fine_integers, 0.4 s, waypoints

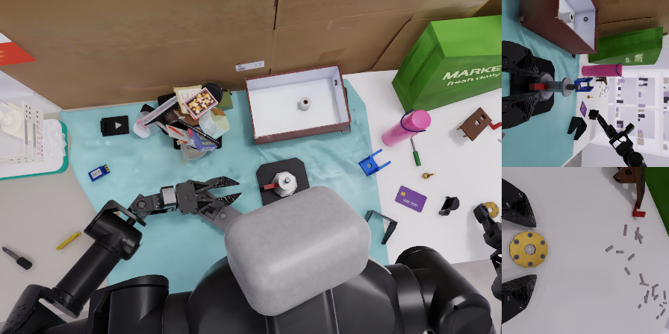R 97 -685 6, 55 -38 -74, -57 -82 0, 65. L 241 72 118, 9 -96 -25, -100 -9 0, 21. Camera 139 44 1116, 16 -2 -99, -12 -99 0
9697,-68489,590,26225,-8100,10103,6480,24105,7188,11822,14682,-13363,11364,2133

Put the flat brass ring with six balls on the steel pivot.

9792,-68416,-102,26263,-8065,10113,6616,24104,7195,11820,14685,-13361,11368,2252
